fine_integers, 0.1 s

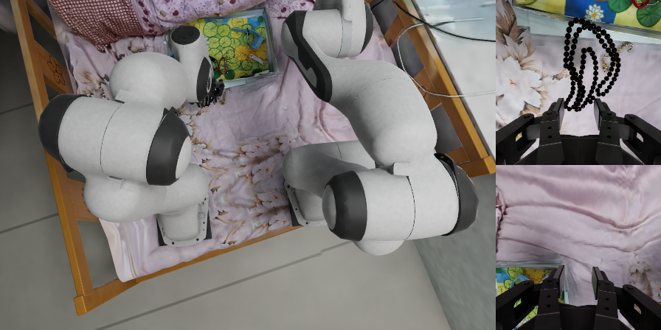R 340 -249 274, 0 0 -100, -100 4 0, 34. L 298 88 108, -17 -2 -98, 16 -99 -1, 36. Camera -102 9 1214, 15 -2 -99, -14 -99 0
34015,-24898,27447,-21756,22661,21,3381,29849,8751,10846,31124,2549,-2731,3580

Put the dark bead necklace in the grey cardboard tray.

34028,-24890,27445,-21776,22640,28,3362,33560,5742,13102,30922,3236,-2821,6
